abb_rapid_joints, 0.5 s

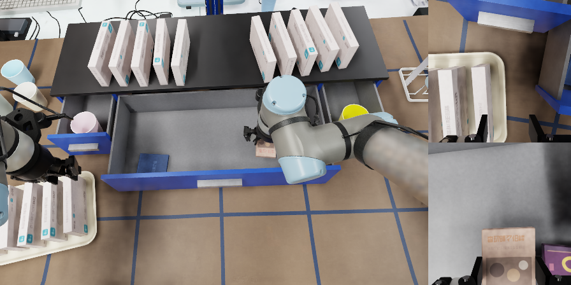R joints 102 -74 116 -140 -93 18, 509 -142 68, 15 -2 -99, -11 -99 0, 56. L joints -69 -75 -127 -67 89 11, 386 372 178, 3 0 -100, 17 -99 0, 44. Camera 177 -20 808, 41 4 -91, -2 -100 -5
T_ROB_R: MoveAbsJ [102.3,-73.8,116.1,-140.5,-93.1,18.2], vmax, fine, tool0;
T_ROB_R: g_MoveTo 56.2;
T_ROB_L: MoveAbsJ [-69.2,-75.0,-126.8,-66.6,89.4,11.0], vmax, fine, tool0;
T_ROB_L: g_MoveTo 44.3;

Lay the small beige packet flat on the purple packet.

T_ROB_R: MoveAbsJ [98.9,-77.4,120.2,-140.9,-93.8,23.5], vmax, fine, tool0;
T_ROB_R: g_MoveTo 40.1;
T_ROB_L: MoveAbsJ [-66.1,-74.9,-130.5,-63.9,89.8,13.0], vmax, fine, tool0;
T_ROB_L: g_MoveTo 44.2;
